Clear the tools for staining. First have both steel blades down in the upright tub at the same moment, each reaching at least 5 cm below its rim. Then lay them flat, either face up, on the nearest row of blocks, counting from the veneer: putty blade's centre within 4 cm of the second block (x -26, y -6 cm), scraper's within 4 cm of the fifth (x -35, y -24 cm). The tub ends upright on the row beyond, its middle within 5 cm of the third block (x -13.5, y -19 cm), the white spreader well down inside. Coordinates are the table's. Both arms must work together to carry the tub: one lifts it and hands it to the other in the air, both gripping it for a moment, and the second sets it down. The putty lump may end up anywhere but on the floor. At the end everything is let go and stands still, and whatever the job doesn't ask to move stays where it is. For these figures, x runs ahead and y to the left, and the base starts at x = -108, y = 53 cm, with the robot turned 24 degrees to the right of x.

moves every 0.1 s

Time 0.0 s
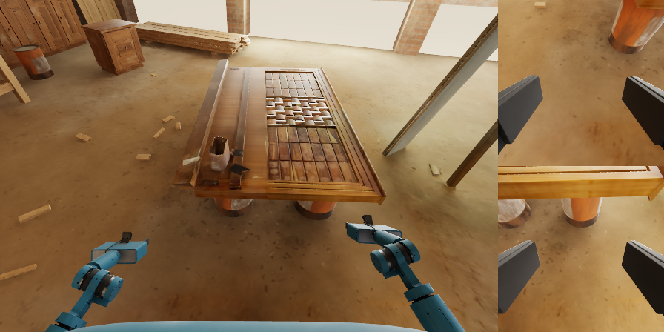C542 R606698383501571571600502496072e610653254 L393707370497569572600501503072e391656239 E500543

L509503502499502500500e502500504
R502500499 L531509508495507500500e506500518
R502500499 L564518513491514500500e514499534
L593519516488522500500e521497548
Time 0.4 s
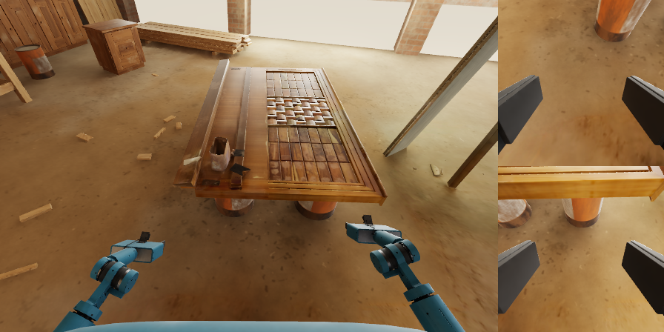C542 R605698383501571571600502496072e610653254 L407713371506575566600500492072e394656245 E500543

L614516512486530502500e526492560
L623507505486536505500e531485568
L621497496487541509500e534477572
L608488488489544512500e536468573
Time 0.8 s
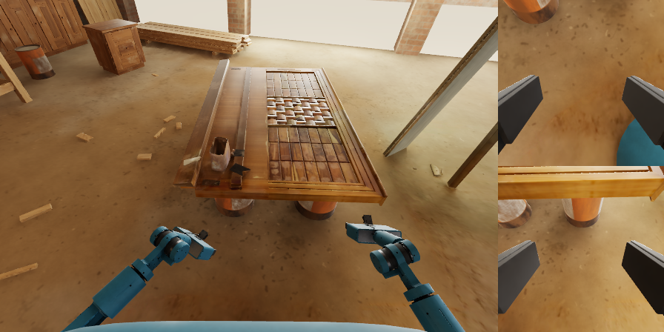C542 R606698383501571571600502496072e610653254 L464718369529590533577499436072e409648276 E500543

L586481483490545515500e537460570
L561476482492543518500e537454564
L536472486494539519500e534452555
L515471491495534519500e530453545
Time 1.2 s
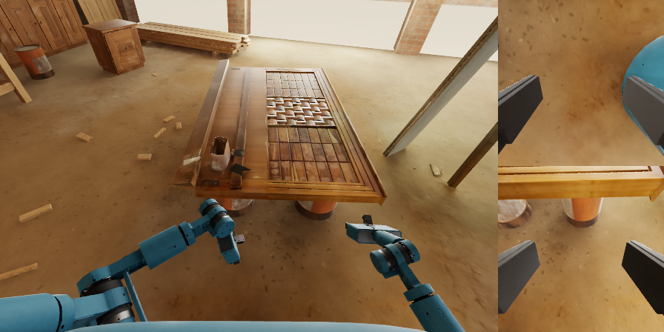C542 R606698383501571571600502496072e610653254 L487710360517598505524500403072e423631300 E500543

L501472498497527517500e525458535
L496476502498519513500e518467524
L495484504499511509500e511479514
L496492504501504504500e504492506
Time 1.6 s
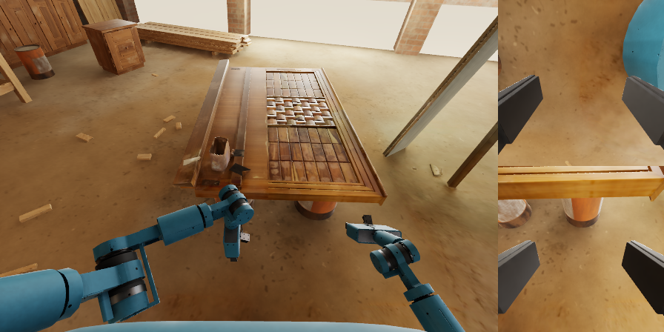C542 R606698383501571571600502496072e610653254 L487702359501600499500499400072e431619310 E500543

L498497503
L497499503
L497498503
L498498503
L497499503
L498499502
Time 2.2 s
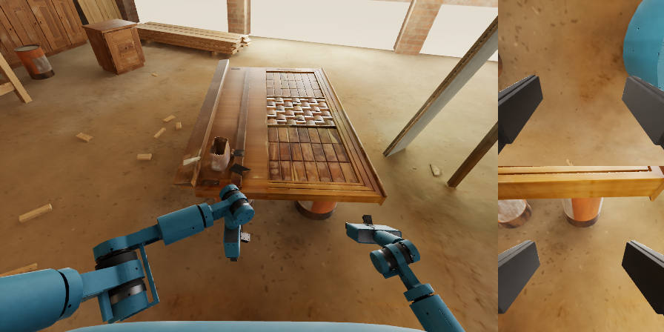C542 R606698383501571571600502496072e610653254 L487702359501600499500499400072e431619310 E500543

hold
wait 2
B505500499
B510500499
B515500499
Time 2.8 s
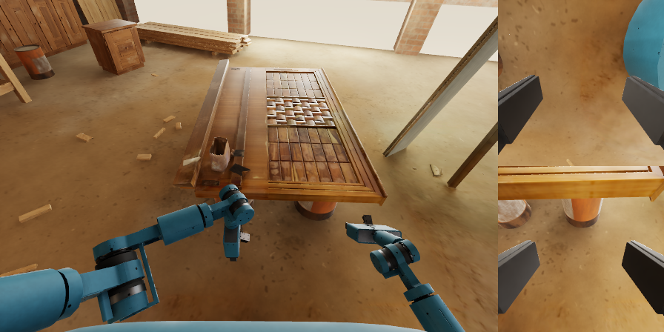C542 R606698383501571571600502496072e610653254 L487702359501600499500499400072e430619310 E500543

B518500499
B519500499
B519501499
B519501498
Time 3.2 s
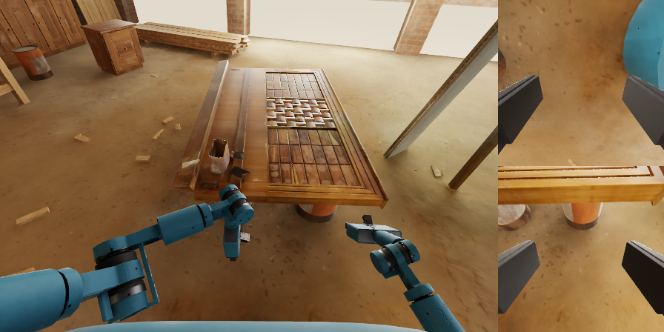C543 R608700384501571571600502496072e613656255 L490704360501600499500499400072e434621311 E500543

B519501498
B519501498
B519501499
B519501499
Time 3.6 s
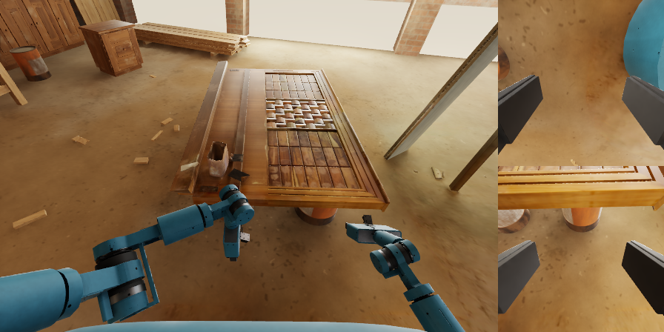C543 R604700379501571571600502497072e609655250 L486704354501600499500499400072e430621304 E500543

B519501499
B520501498
B520502498
B520502498
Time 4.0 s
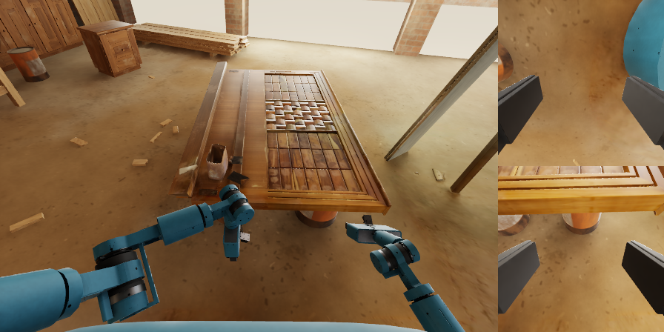C542 R607698379502571571600502495072e610653250 L488702357501600499499499400072e431618308 E500543

B519502498
B519502499
B519501499
B519501499
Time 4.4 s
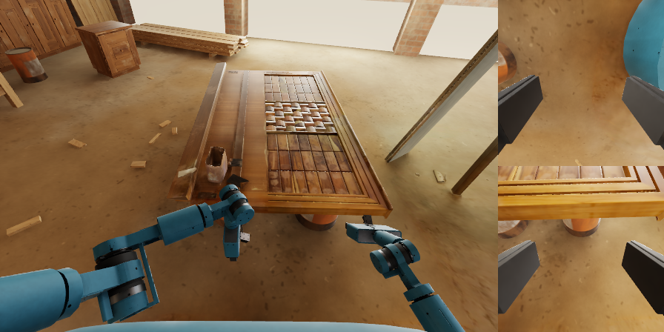C542 R610698383502571571600502495072e613654254 L491702360501600499499499400072e434619311 E500543

B519501498
B519502498
B519502498
B519502499
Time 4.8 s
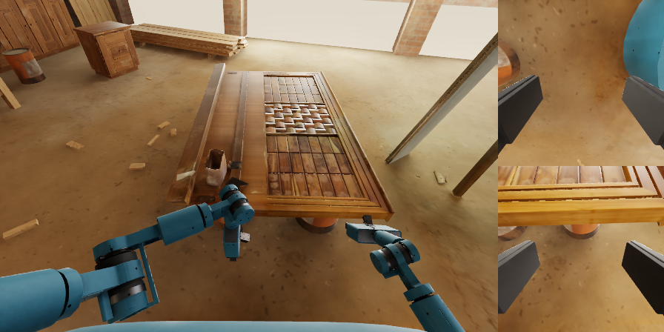C543 R606699378502571571600502494072e608655249 L487703356501600499498499400072e429620308 E500543

B519502499
B520501498
B520501498
B520501498
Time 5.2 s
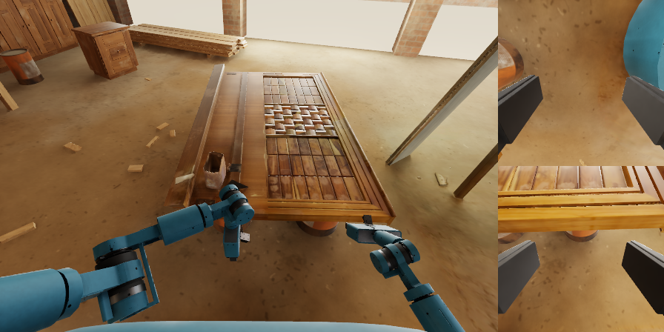C543 R606700382501571571600502496072e610656253 L487704358501600499499499400072e430621309 E500543

B519502499
B519502499
B519502499
B519501498
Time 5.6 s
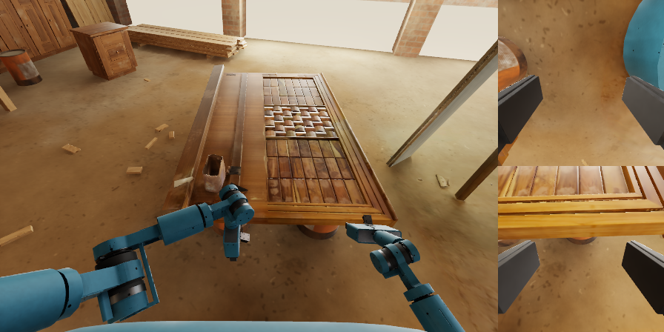C543 R605701381502571571600502495072e608656252 L486705358501600499499499400072e429622309 E500543

B519501498
B519501498
B519501499
B519501499
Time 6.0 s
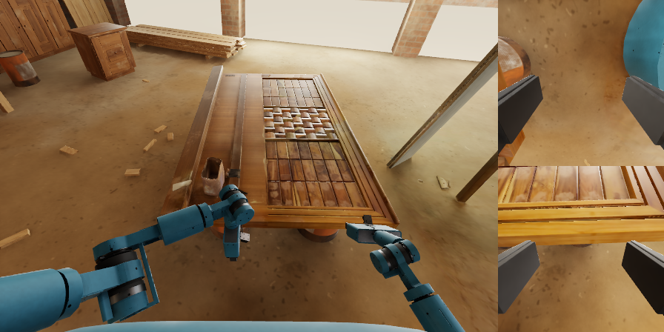C543 R603701378502571571600502495072e606656249 L484705355501600499499499400072e427621307 E500543

B519502498
B519502498
B520502498
B520501499
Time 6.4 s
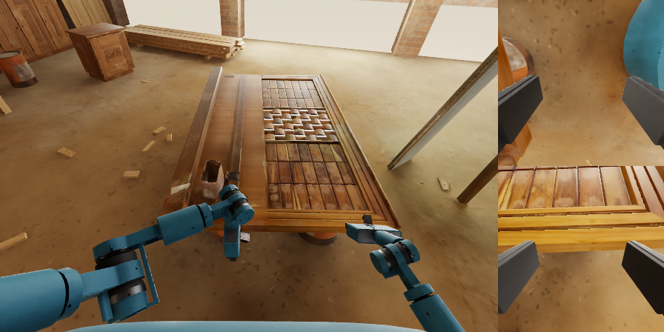C542 R607702383501571571600502496072e611658254 L488706359501600499499499400072e431623310 E500543

B520501499
B519501498
B519501498
B519501498
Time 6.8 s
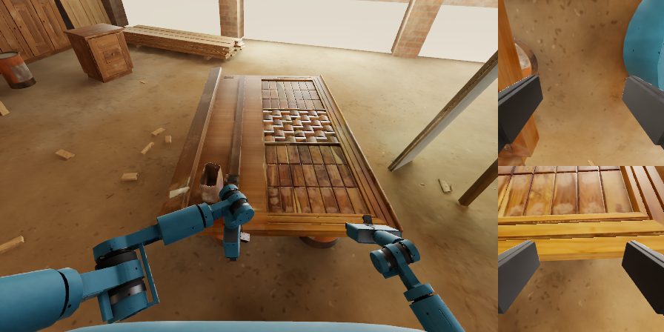C543 R607701380502571571600502495072e609657251 L488705357501600499498499400072e431622309 E500543

B519501499
B519501499
B519501498
B519501498
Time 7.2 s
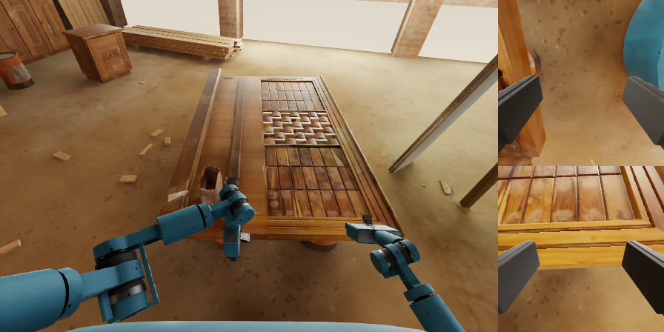C543 R605701378502571571600502494072e607657249 L486705356501600499498499400072e428622307 E500543

B519501498
B519501499
B519502499
B519501498
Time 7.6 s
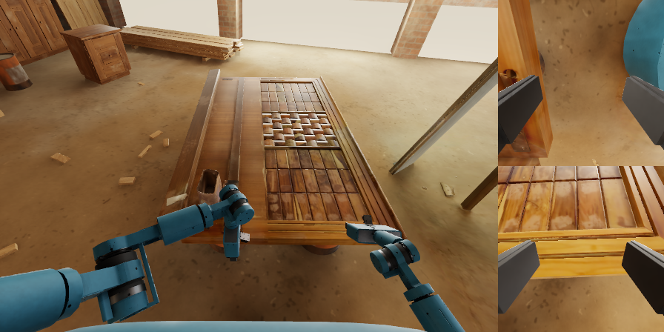C543 R606703383503571571600502494072e608658255 L487707362501600499498499400072e430624314 E500543

B520501498
B520501498
B520501499
B519501499
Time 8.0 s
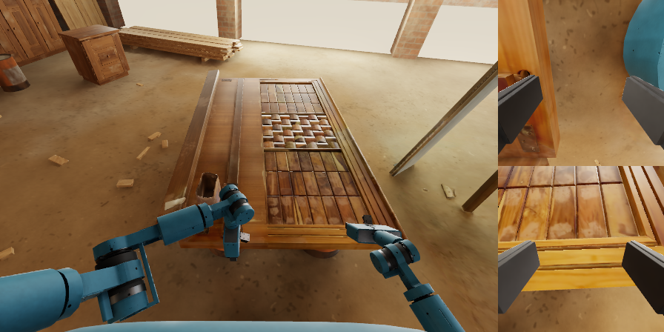C543 R608700382501571571600502496072e612656253 L489704359501600499500499400072e433621310 E500543

B519501499
B519501498
B519501498
B519501498
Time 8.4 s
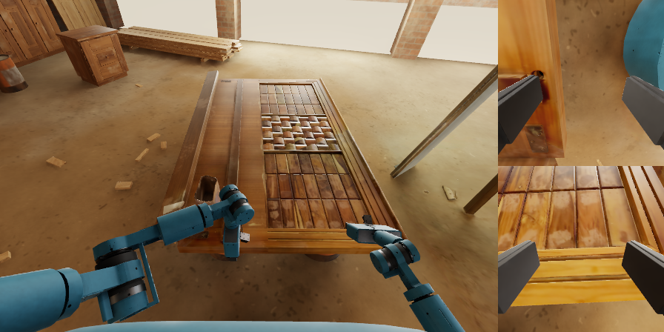C543 R606699385502571571600502496072e610654256 L487703362501600499499499400072e431620313 E500543

B519501499
B519501499
B519501498
B519501498
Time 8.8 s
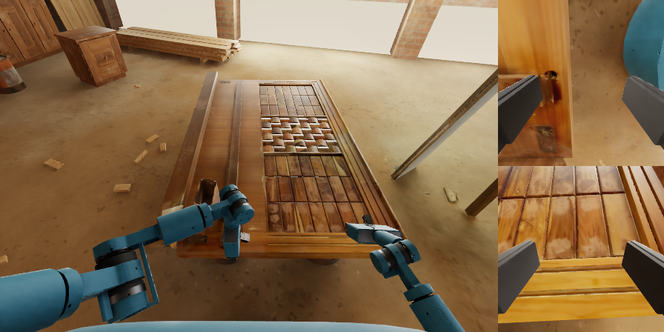C542 R604697380502571571600502495072e607653251 L485701358501600499498499400072e428618309 E500543

B519501498
B520501498
B520501499
B520501499
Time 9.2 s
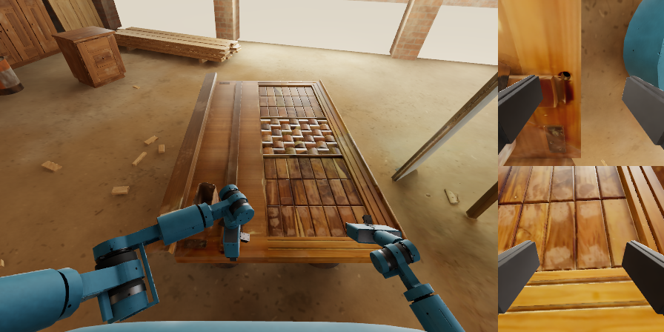C543 R604695379502571571600502495072e606651250 L485699356501600499499499400072e428616308 E500543

B519501498
B514501499
B509501499
hold
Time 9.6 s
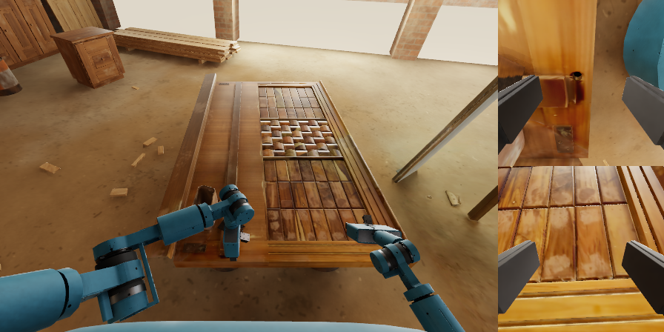C543 R610700376502571571600502495072e614655247 L492704353501600499499499400072e435620304 E500543

hold
hold
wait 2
R498500500500500501500e501500501
R492500500499502504500e502499503
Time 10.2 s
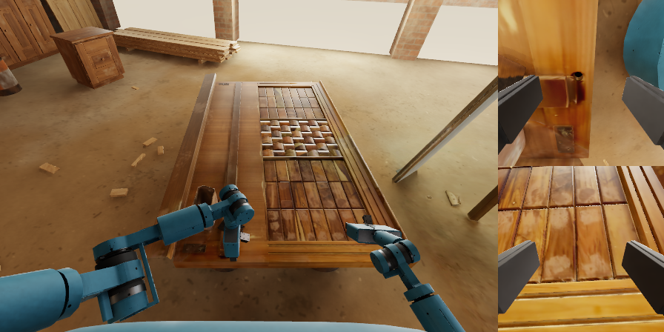C542 R604699382501571571600504495072e609654253 L486703358501600499500499400072e429620309 E500543

R484501500498503509500e503498506
R476501499496504513500e505498508
R470501499494506516500e506496511
R464501497493507517500e507495513
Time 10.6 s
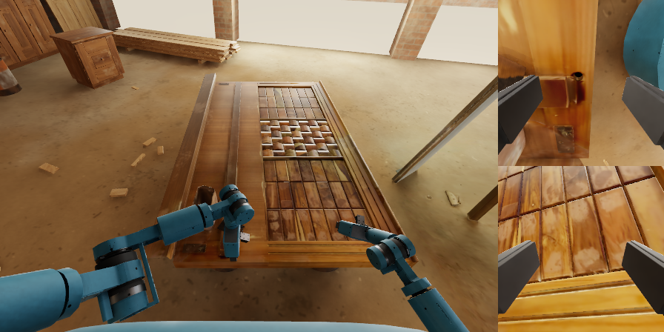C542 R592700381491575565596525485072e611653257 L486703358501600499500499400072e429620309 E500543

R460502493491508518500e508495513
R458503489489508519500e509494514
R458503485487509519500e510493515
R459505480485510518500e510493515
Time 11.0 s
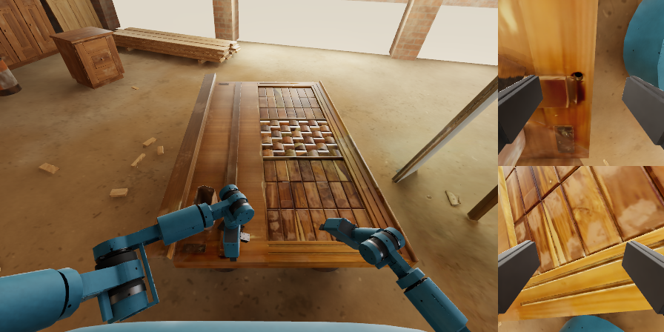C542 R577701376478580555584545469072e614651262 L486703358501600499500499400072e429620309 E500543

R462506477483509516500e509493515
R465507474482509514500e509492515
R469506472482510512500e509492514
R474506470483510509500e508493512
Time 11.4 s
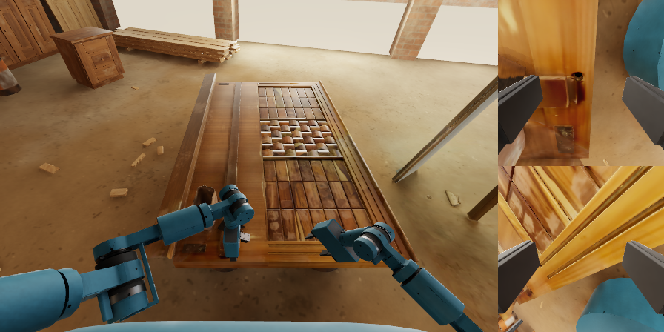C542 R559705363465587534564549441072e618647269 L486703358501600499500499400072e429620309 E500543

R479506471484509507500e507494511
R484506474485507505500e506494510
R488504478488506503500e504495509
R492503484491504502500e503496506
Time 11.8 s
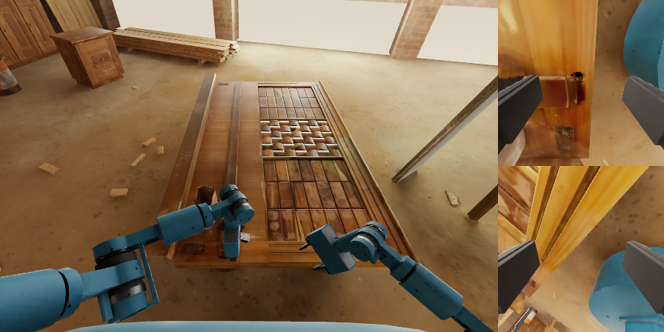C542 R553707352462590520554539425072e620645272 L486703358501600499500499400072e429620309 E500543

R496502491495502501500e502498504
R499500497e501499501
hold
hold
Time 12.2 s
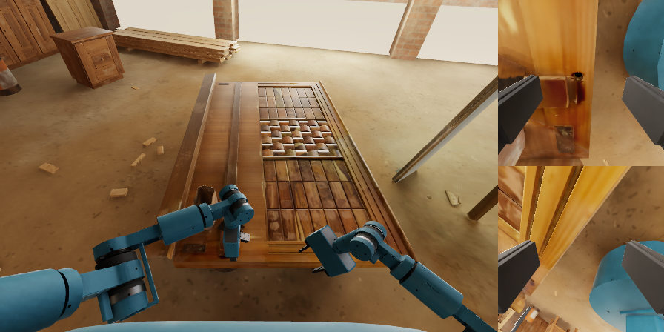C542 R552707351462591518552537423072e621645273 L486703358501600499500499400072e429620309 E500543

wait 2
R498500499e499500501
R493500499499501500500e497500503
R486500497497503501500e494499506
R479500495496503502500e492498508
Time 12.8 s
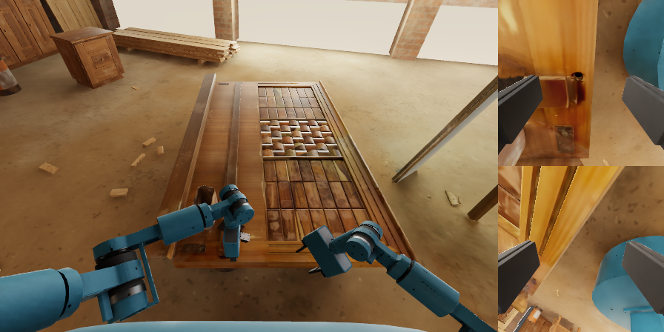C542 R548706349461591516550536421072e619644275 L486703358501600499500499400072e429620309 E500543

R474500493495504502500e489498510
R470499491493505502500e486497512
R465499489493505502500e484496515
R462499488492506501500e483495516
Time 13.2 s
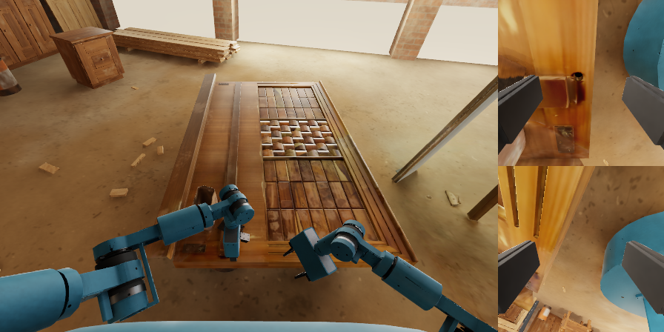C542 R535706345460591510542528414072e614643280 L486703358501600499500499400072e429620309 E500543

R461499486491507500500e480494518
R459497484491508500500e479493518
R460498482491509499500e478492518
R461498481491509498500e476490519
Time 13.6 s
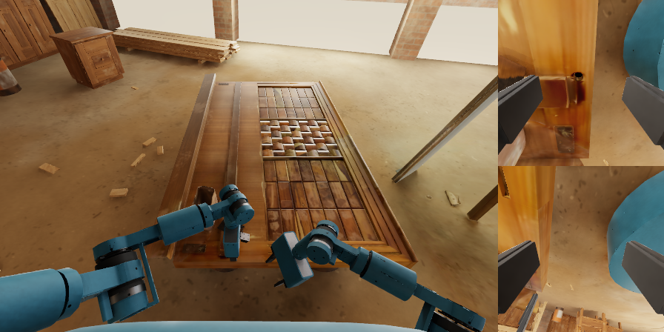C542 R520706339461592503531516406072e606640287 L486703358501600499500499400072e429620309 E500543

R462499480491509497500e475489519
R465499480491510496500e473488518
R468499480492511495500e473487518
R471500481493511494500e473486517
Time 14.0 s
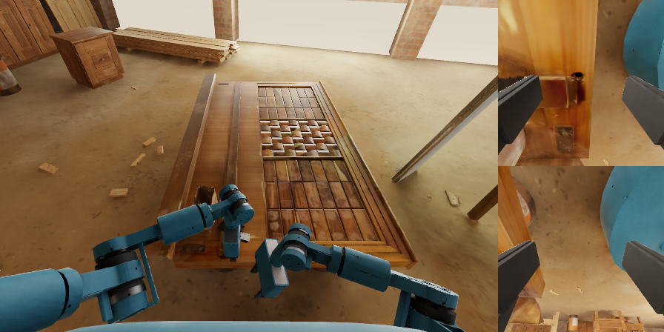C542 R504706328467594495513500401072e594634295 L486703358501600499500499400072e429620309 E500543

R475501481493511493500e472485516
R478501483494512492500e472484515
R481501485496513492500e473484514
R485501486497513492500e475484512
